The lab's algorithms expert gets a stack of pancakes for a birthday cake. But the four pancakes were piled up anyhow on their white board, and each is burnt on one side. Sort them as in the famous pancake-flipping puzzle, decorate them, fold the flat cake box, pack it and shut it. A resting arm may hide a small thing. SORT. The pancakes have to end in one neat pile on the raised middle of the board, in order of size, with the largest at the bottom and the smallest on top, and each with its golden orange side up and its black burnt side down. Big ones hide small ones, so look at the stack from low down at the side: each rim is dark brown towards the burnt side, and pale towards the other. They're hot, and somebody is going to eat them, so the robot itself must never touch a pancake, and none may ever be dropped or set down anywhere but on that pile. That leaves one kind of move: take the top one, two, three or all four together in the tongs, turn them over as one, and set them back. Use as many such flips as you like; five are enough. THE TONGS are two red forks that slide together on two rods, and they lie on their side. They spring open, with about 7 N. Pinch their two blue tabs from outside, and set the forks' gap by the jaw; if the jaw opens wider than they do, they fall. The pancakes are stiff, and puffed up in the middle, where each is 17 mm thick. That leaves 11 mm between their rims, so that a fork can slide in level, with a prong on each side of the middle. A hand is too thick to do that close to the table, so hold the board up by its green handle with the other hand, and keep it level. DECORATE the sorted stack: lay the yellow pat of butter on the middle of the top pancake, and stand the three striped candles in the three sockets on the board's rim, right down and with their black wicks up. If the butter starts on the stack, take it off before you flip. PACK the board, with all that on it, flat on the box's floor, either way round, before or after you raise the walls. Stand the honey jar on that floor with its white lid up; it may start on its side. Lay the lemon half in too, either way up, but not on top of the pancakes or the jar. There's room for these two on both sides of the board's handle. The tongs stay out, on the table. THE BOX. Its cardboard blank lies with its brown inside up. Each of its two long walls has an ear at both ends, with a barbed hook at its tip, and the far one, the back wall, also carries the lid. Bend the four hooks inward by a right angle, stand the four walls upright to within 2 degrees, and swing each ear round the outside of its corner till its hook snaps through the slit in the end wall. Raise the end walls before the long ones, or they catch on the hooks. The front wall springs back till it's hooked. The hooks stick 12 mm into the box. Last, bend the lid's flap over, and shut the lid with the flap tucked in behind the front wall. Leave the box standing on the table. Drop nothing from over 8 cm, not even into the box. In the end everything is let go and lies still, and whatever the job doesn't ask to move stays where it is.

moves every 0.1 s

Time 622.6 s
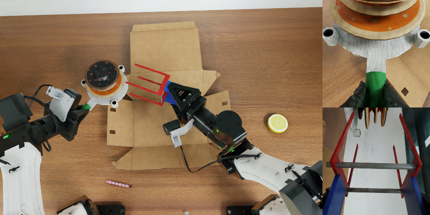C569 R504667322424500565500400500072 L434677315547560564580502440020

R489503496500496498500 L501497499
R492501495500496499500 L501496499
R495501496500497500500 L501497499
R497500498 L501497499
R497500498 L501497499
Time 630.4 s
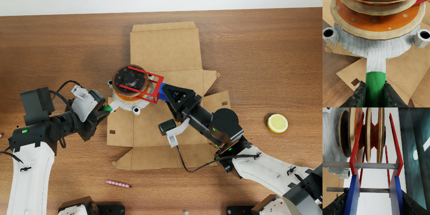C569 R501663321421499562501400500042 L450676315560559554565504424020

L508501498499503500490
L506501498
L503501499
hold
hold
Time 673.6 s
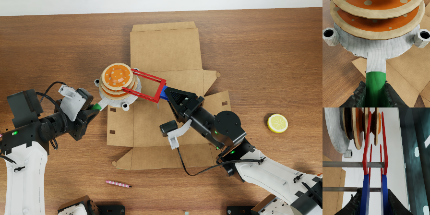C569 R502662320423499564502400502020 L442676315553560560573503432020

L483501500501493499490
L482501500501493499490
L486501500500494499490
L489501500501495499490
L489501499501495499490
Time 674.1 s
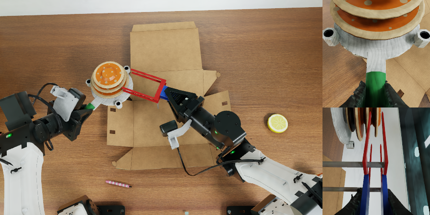C569 R502662320423499564502400502020 L437676315549560563577503437020

L488501499501495500490
L490501499500496499490
L493501499500497499490
L494501499
L498501499
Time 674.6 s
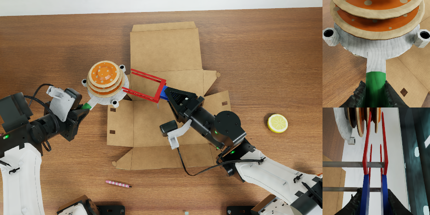C569 R502662320423499564502400502020 L435676315547560565579503439020

L500501499501500500490
hold
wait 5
L501501498
L501502498
hold
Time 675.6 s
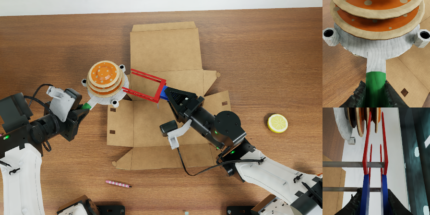C569 R502662320423499564502400502020 L435676315547560565579504439020

hold
hold
hold
hold
hold
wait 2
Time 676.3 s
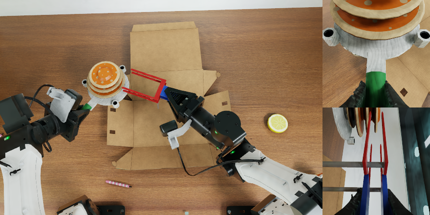C569 R502662320423499564502400502020 L435676315548559565579503439020

R500504500499500500537
R500507500499499500537
R500510500498499500516
R500512500
R500511500
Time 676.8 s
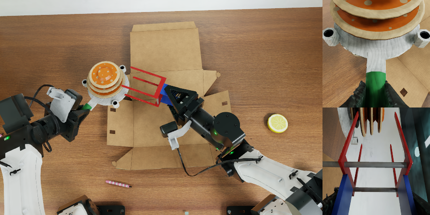C569 R502664320423499564502400502058 L435676315548559565579503439020

R500509500498499500500
R500507500
R500503500
R500501501
R501499502499500500500
R501499502
R500499502
R500499501
R500499502
R500499502
R500499502
R500499502
R500499502
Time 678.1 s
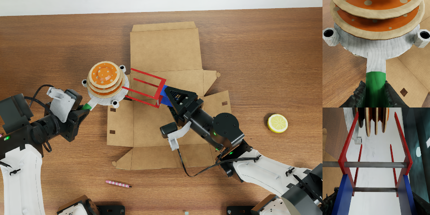C569 R502666320423501564502400503058 L435676315548559565579503439020

R500498501
R500497501
R500496501
R499496501
R499496501
R501491500502500502500
R503487498503500503500
R503487498503500502500
R503488498503500502500
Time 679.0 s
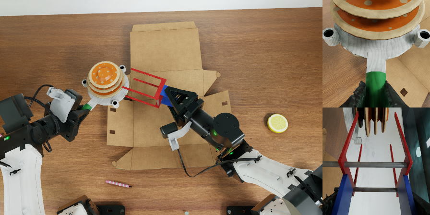C569 R502665320423500564502400502058 L435676315548559565579503439020

R502493499
R502499501500500500500
R501502501
R501502501
R501502501
R501502501
hold
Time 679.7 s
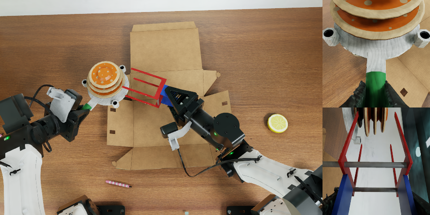C569 R502666320423500564502400502058 L435676315548559565579503439020

hold
hold
hold
hold
hold
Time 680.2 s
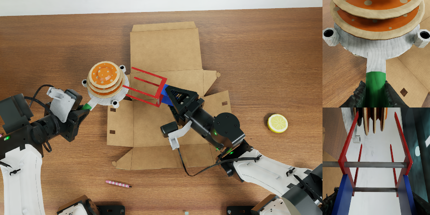C569 R503665320423499564502400502058 L435676315548559565579503439020

hold
hold
L505499500499502499490
L510499500499504499490
L518499500500507500490
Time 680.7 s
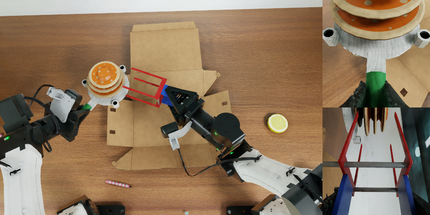C569 R503666320423500564502400502058 L436676315548559565579503438020

L525499499500510500490
L530499498499512499490
L529499498499511499490
L522499498500509500490
L519499498499507500490
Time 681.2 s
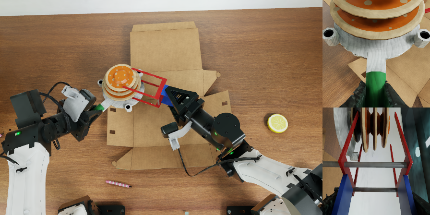C569 R503666320423500564502400502058 L444676315556559558570503429020

L517499497499507500490
L517499497499507500490
L515499498500506500490
L512499498500505500490
L511499498499504500490
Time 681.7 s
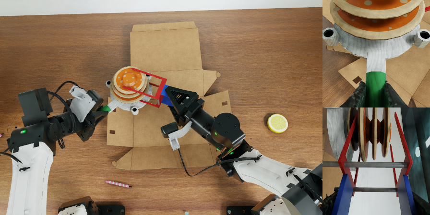C569 R503666320423500564502400502058 L449676315559559555566503425020

L512499498499505500490
L513499497500505500490
L511499498500504500490
L508499498499503500490
L506500499
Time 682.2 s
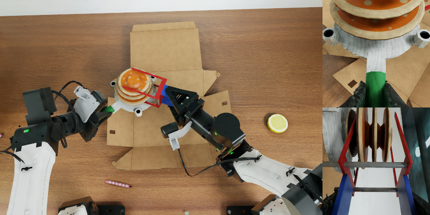C569 R503666320423500564502400502058 L451676314561559553563503423020

L505500499
L505499499
L505499499
L505499499
L505499499
L505500499
L503500500
hold
